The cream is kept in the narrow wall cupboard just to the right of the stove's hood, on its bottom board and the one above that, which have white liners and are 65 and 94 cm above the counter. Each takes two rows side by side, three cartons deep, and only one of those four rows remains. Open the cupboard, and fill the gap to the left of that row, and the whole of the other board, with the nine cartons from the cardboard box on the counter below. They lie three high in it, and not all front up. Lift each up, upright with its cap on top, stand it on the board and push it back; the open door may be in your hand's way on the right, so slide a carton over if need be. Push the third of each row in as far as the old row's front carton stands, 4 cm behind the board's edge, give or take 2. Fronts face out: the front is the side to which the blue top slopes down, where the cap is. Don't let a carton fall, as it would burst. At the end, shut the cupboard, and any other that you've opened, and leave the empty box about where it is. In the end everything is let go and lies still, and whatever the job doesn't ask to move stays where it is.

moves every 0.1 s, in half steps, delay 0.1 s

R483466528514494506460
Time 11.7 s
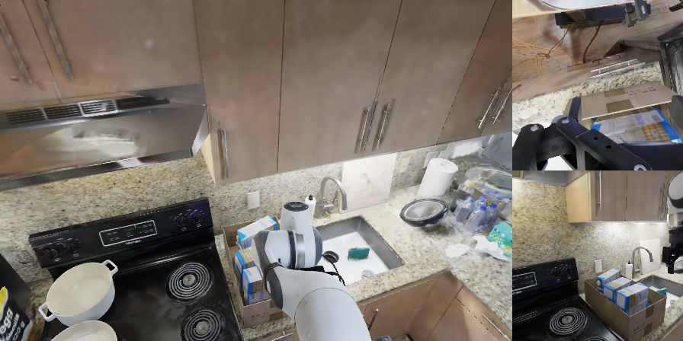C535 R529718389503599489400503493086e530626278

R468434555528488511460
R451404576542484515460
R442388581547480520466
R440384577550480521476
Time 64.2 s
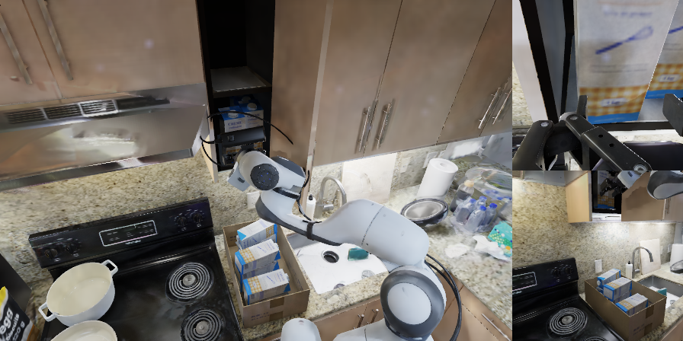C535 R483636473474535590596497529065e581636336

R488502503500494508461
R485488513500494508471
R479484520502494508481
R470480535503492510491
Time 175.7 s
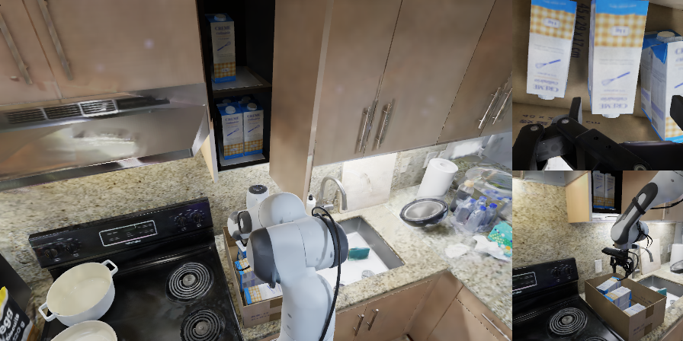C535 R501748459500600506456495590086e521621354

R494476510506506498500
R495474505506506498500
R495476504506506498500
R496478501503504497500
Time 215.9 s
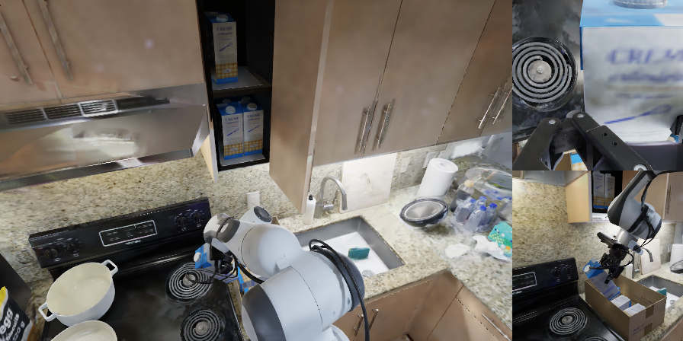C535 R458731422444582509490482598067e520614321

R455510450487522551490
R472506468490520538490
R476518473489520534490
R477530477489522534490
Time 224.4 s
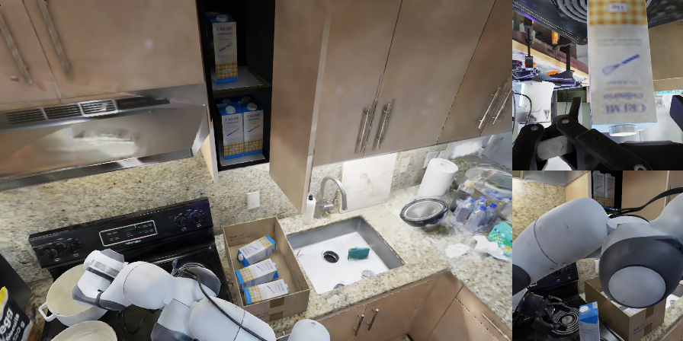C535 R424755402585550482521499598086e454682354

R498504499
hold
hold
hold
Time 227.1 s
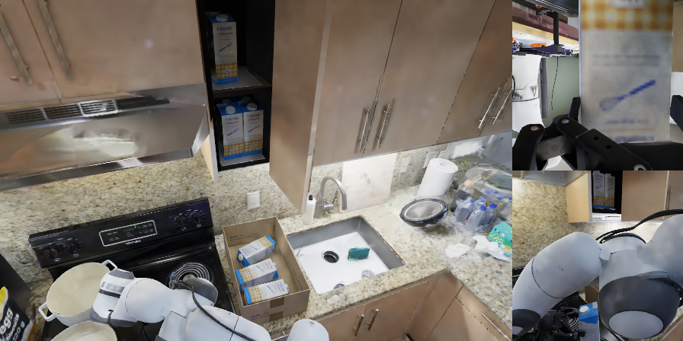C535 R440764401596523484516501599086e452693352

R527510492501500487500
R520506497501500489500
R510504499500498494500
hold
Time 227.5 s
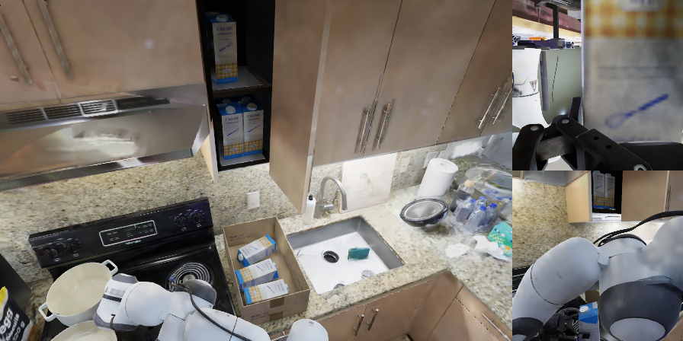C535 R443765400597518483517501598086e452694351

hold
hold
hold
hold
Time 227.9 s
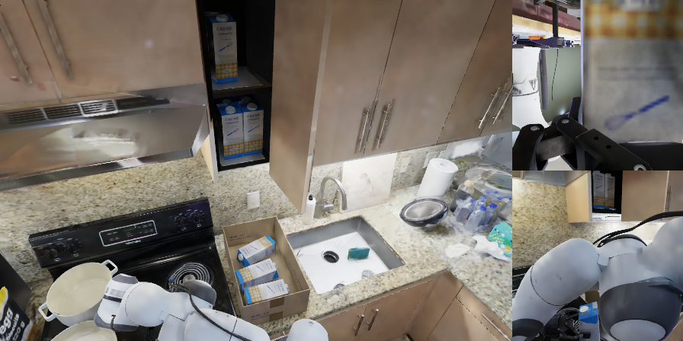C535 R443765400597517484517501599086e451694351

hold
R499504498
R499504498501502502460
R500502500501502502460
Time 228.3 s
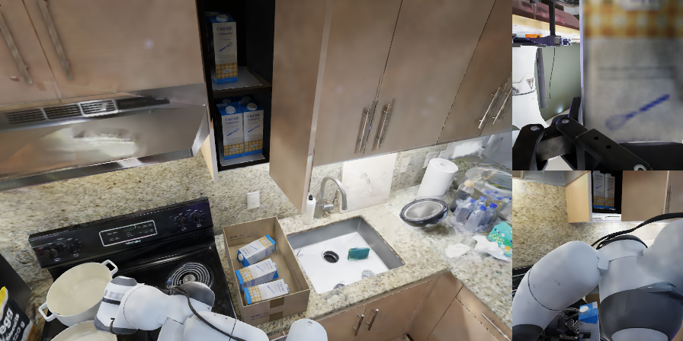C535 R443765400598516485515500599082e451695350

R500502500501502502460
R500502500501502502460
R500502500501502502460
R500502500501500502460
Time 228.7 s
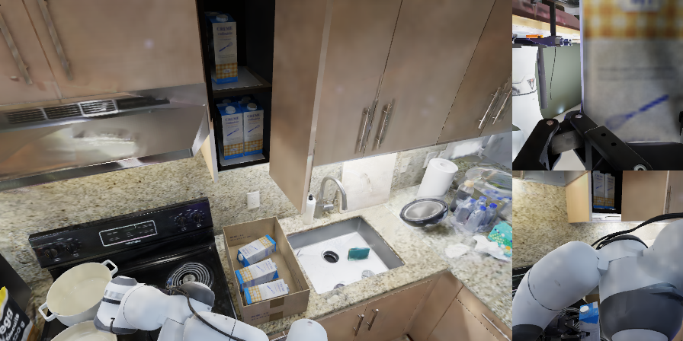C535 R443765400597516484516500599069e451695350

R500502500501500502460
R500502500501500502460
hold
hold
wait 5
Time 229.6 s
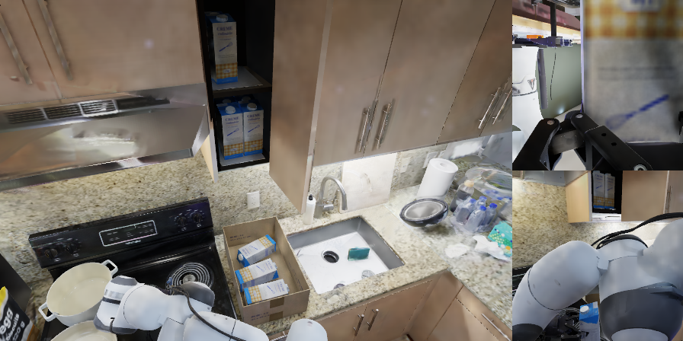C535 R443765400597517484516500599068e451694350

hold
hold
hold
R500482500
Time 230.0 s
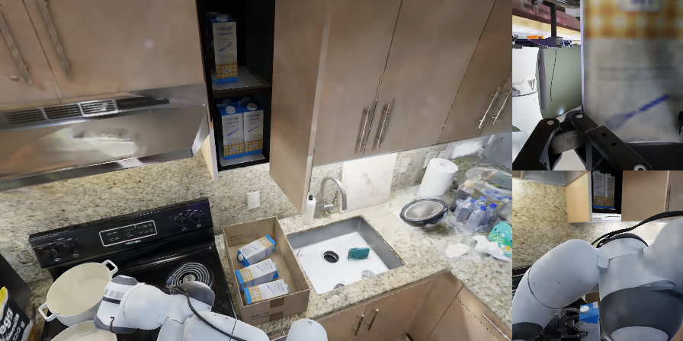C535 R443765400597517484516500599068e451693350

R500462500
R504422505
R505380511498498501490
R517338524496496501490
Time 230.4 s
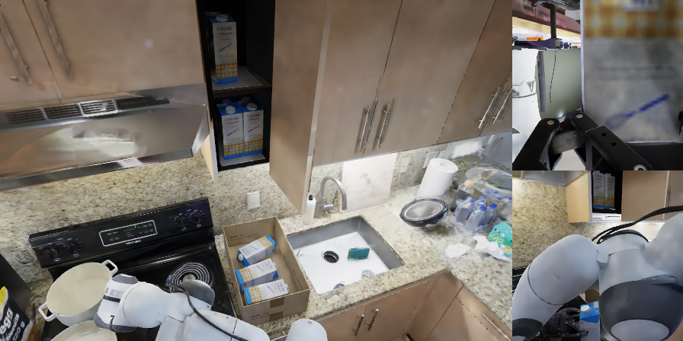C535 R443763401597520484516501599068e451689350

R520346519495496497490
R533328530491492498490
R543320536489486497490
R541350528490488494490e521396463
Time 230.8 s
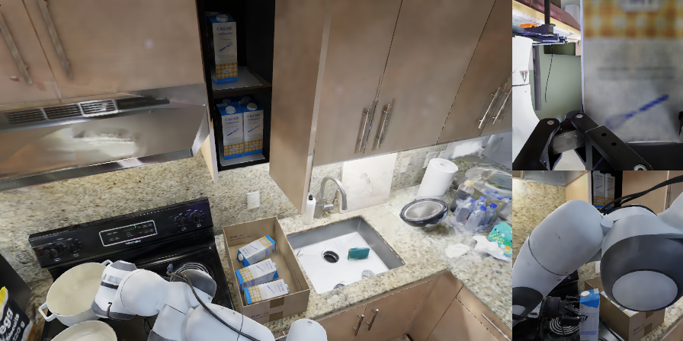C535 R445748406596525486513503599068e453675348

R545338527490486494490
R546324524490480494490
R538350518492482494490
R540334516493478496490
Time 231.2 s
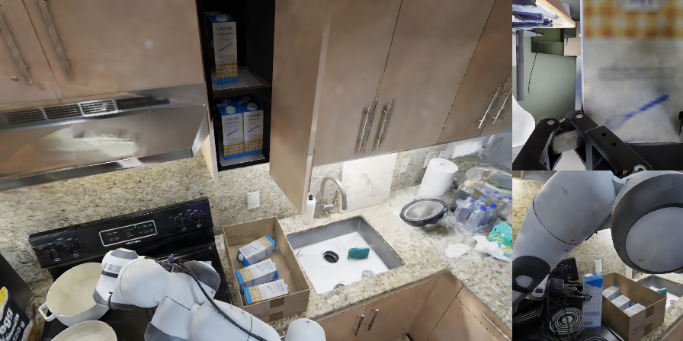C535 R449732410596527492506506600068e457661344

R544318515491474496490
R537344515492478494490
R541330513493474496490
R546320514493470496490
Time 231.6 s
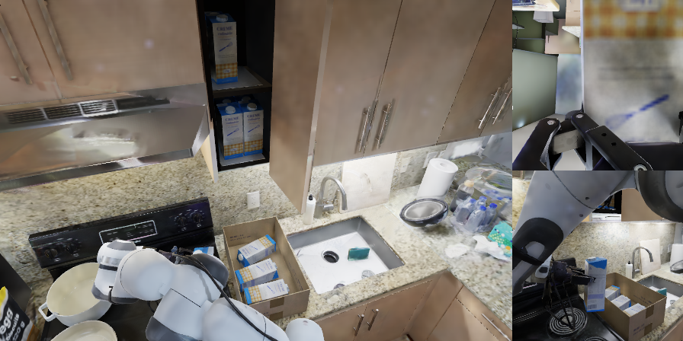C535 R453717412596529502496509599068e464648340

R539348514495476495490
R543334513495474497490
R548322516495468497490
R542348515496474495490
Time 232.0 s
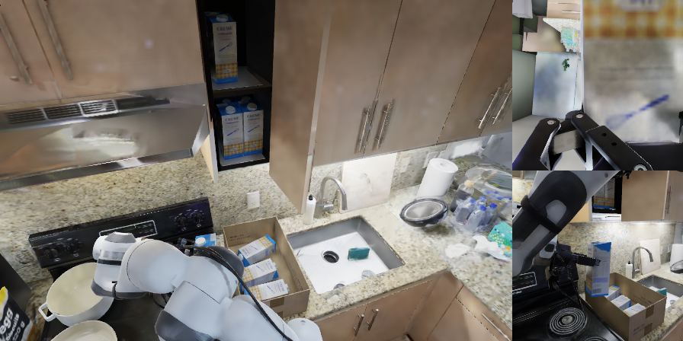C535 R457701414594530514482512598068e475635335

R546334514497472497490
R552322517496468499490
R542348517497474497490
R548336516498470499490
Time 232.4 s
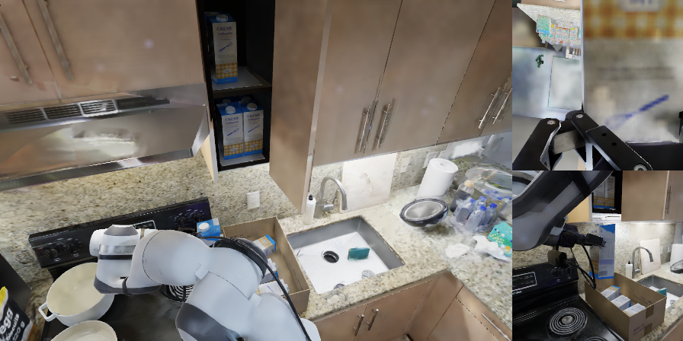C535 R461685415591532526468513594068e488625332

R555324518498466499490
R545350519499472498490
R550338515498470501490
R556324515498466501490
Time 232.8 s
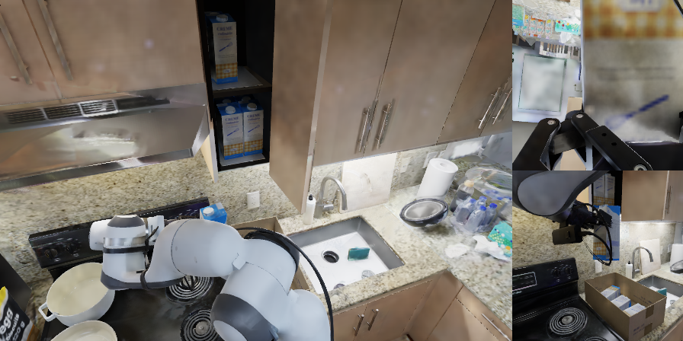C535 R467670416585535538455514588068e505618331

R546348516501472498490
R554334514502470499490
R546368510503480497490
R553346512503474497490
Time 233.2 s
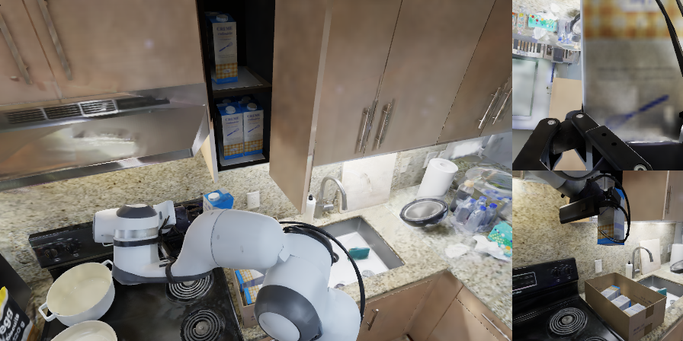C535 R471656418577539551441513580068e522615330

R560326514503468497490e623504488
R551346513505476496490e596504488
R561332516504472499490
R549366520505480496490
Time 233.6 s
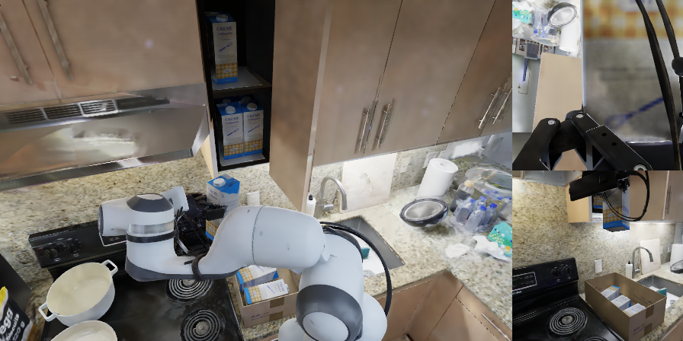C535 R476642418568541561430512570068e537615330

R556348528505474496490
R558328536508466498490
R549348534508474498490
R554332537508470500490e571522486
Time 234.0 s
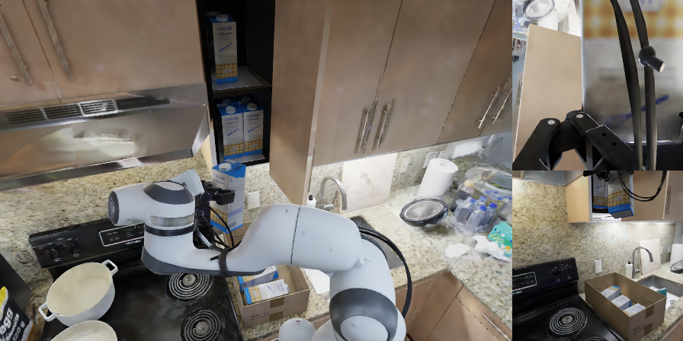C535 R481628420556543571419509558068e550618329

R543366529507480496490
R537344544511474495490
R530368539510484493490
R527342553513476494490
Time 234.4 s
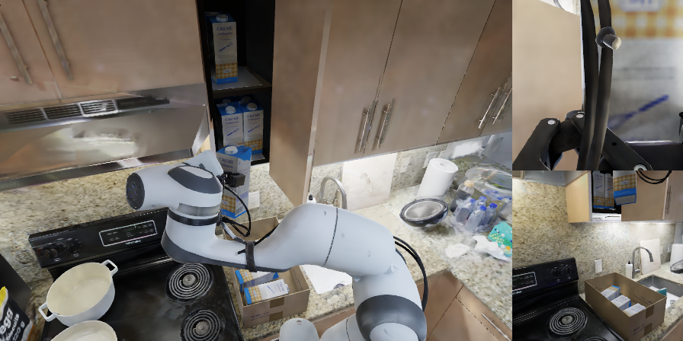C535 R484617423544544578411506546067e560621329

R525362545510484493490
R525336560513476494490
R525360551511484495490
R525338566512478497490e491498507
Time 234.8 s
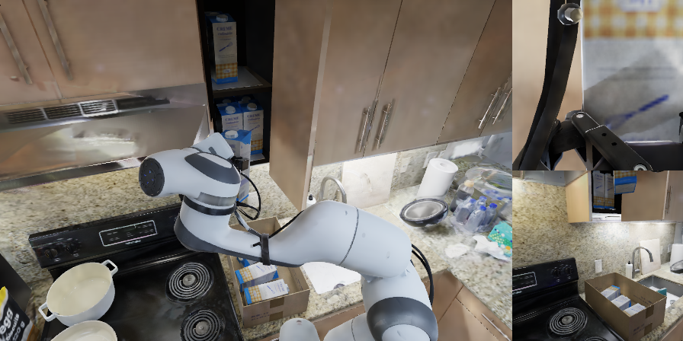C535 R484606427533542585406504534067e564623329

R524362556511486495490e485494506
R523338566513476494490
R524362556512484492490
R523338566515476496490
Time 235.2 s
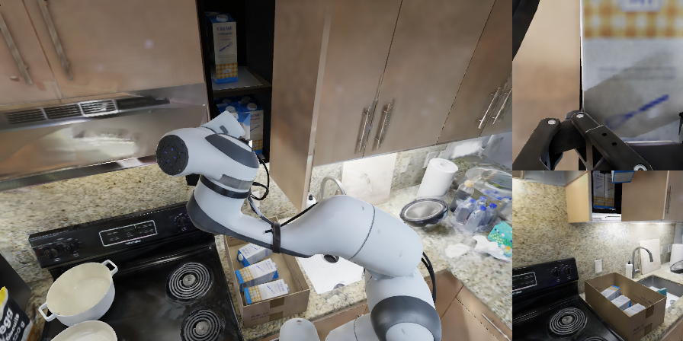C535 R484595433520541589402502522067e566624330

R524362556515484494490
R521338567517476495490
R522364556515484494490
R521340567518476497490e469488529
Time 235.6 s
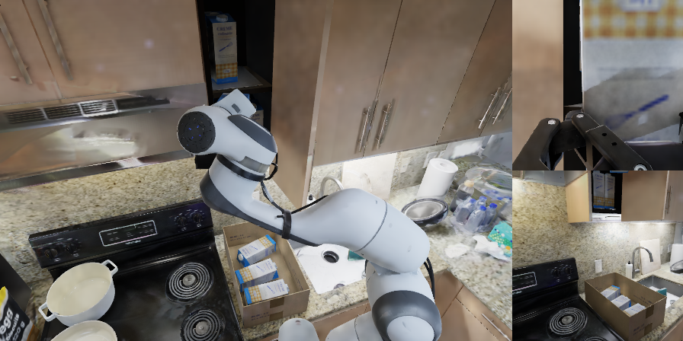C535 R484584439508539592400499509067e567625332

R522364556517484495490e467486522
R520342565520476497490
R518368551515484496490
R515346562520474497490
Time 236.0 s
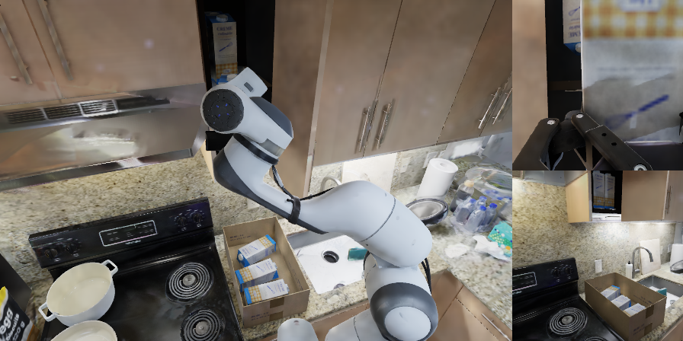C535 R484572445496534594400498496068e567626336

R516368550517482495490
R515348560522474498490
R517330568525468499490
R517348555522474498490
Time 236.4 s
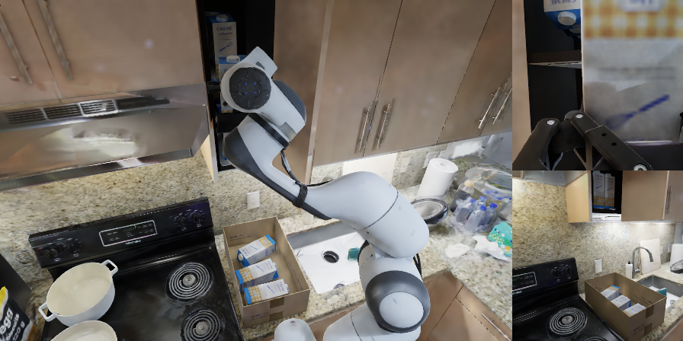C535 R483561451481529594402497481068e566627342

R521338561527472499490
R519330561529468500490e417484560
R517352547527476501490e423482544
R521378530523490500490
